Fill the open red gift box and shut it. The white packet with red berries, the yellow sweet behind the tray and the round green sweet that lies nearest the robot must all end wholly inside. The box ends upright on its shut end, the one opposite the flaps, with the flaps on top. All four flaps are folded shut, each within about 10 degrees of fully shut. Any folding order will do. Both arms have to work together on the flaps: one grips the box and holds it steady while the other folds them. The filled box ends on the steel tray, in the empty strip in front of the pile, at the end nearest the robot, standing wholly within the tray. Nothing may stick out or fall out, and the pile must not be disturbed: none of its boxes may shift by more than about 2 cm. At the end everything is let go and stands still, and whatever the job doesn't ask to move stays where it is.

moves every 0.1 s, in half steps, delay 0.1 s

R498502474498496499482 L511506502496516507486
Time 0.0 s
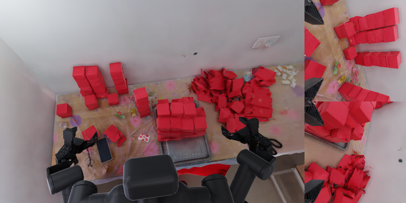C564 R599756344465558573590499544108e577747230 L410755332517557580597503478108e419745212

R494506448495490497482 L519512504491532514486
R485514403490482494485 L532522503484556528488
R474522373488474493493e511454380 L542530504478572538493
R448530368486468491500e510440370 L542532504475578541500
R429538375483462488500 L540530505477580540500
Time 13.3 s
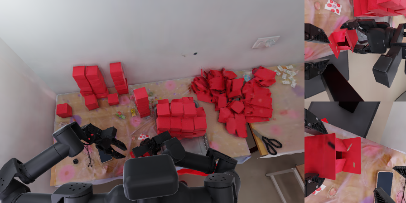C564 R483787304462592490460494591074e579741272 L462762299563573474488476404037e369699251

R503494493482552527490 L544496510
R503498493488534517490 L529498508
R501498496494516510490 L514500505
R501498496497506503490 L504500501
hold
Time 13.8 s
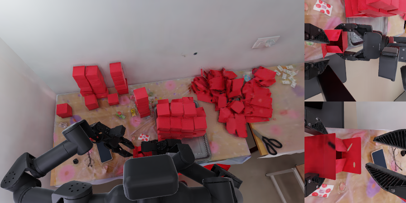C564 R484786303445583496492500600074e581746255 L470762300563573474488476404037e373706257

hold
hold
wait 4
L516514496
L529530493500502502500
L538538485
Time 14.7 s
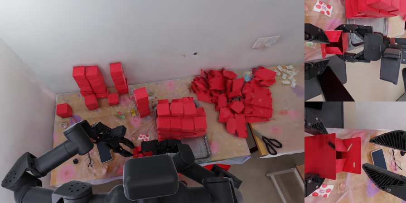C564 R484786303445583496493500600074e581746255 L472764301563574475488477403037e374707258

L535540483
L526536488
L519530491
L511520495
L507514494
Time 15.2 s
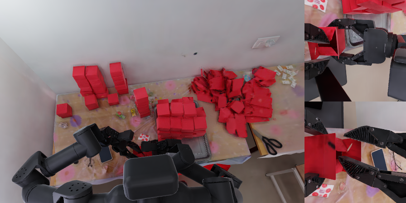C564 R484786303445583496493500600074e581746255 L478772298562574474487477404037e378713260

L502506489
L500502484
L499496478
L496494476
L497494470
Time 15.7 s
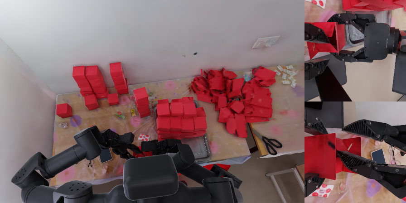C564 R484786303445583496493500600074e581746255 L479773295562574474487477404037e377713258

L498496466
L498496467
L500498473
L492492483
L486484491
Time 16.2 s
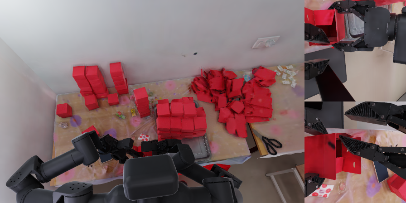C564 R484786303445583496493500600074e581746255 L478771288562574474487477404037e374710254

L479474505506494501500
L478468511515488501500
L483478533536470504500
L492488551552456504500
L495496548552458504500
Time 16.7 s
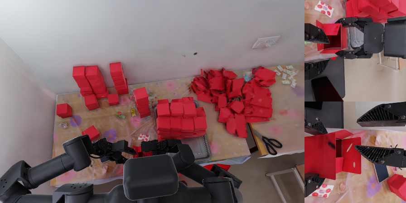C564 R484786303445583496493500600074e581746255 L474766295564577500504497400037e369700248

L497502550548460503500
L510518535533472502500
L524534515517484502500e524582488
L532540507506492499500e531590493
L535542502
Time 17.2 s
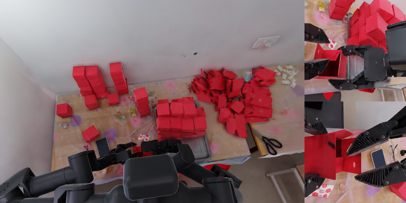C564 R484786303445583496493500600074e581746255 L475769307555572542530530409037e370703242

L523540501
L518530500
L508516506
L503506512
L495496514
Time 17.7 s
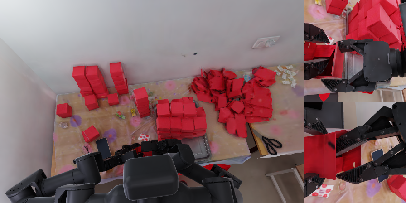C564 R484786303445583496493500600074e581746255 L480775308556571542531529409037e374713243

L490490511
L485486514
L484482518
L484484528
L488488536
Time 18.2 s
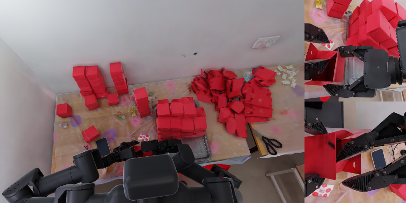C564 R484786303445583496493500600074e581746255 L478773311556572542530529409037e373711243

L488494538
L490498535
L484510520498502500500
L478518509494504499500
L469526501488508501500
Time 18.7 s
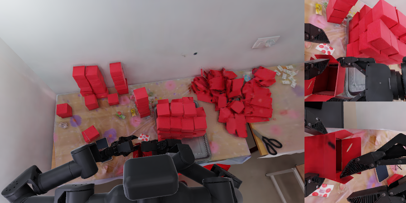C564 R484786303445583496493500600074e581746255 L475773317557572540529528409037e373710245

L465528500485510499500
L464508502487510499500
L460492503486510501500
L455472502484514500500
L450464497482516500500
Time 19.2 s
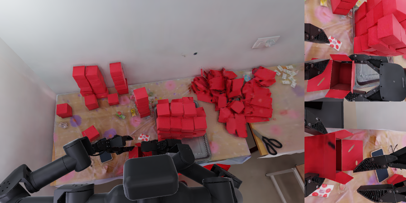C564 R484786303445583496493500600074e581746255 L467774315561576523519514403037e370703245

L464476504490508500500
L486490510
hold
hold
hold
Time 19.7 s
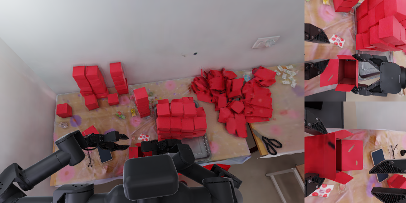C564 R484786303445583496493500600074e581746254 L462771315562577515514508401037e369699246

R510502500501510504490 L507518519498514500519
R518506500501522506490 L513536538494528501519
R534510496499536506490 L532562566492540500515
R542512494498546509490 L543578584489548498506
R550514494496538509490 L562586572491536496500
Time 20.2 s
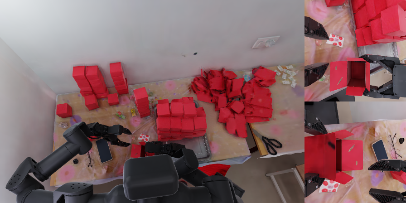C564 R488786304441581509512498599074e582746244 L466780324563578496490503401054e377713256

R558518494495526505490 L569586558495520497500
R555516505498514500490 L558566527495510497500
R542514504 L542544513
R524508507 L518520506
R513506503 L508506500e509512496
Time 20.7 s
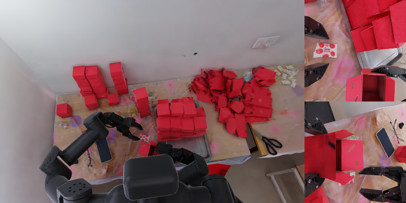C564 R499789304440579516527501596074e585743228 L478795333563576484476500403055e394727272

R504502499 Le504508493
L503502497
L503502497
hold
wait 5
L500516500
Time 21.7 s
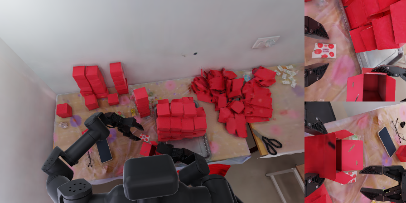C564 R500790304441579516527501596074e585743228 L479796333563576484476500403055e395728271

L500532502
L500540500
L500538498
L498532499
L498528499
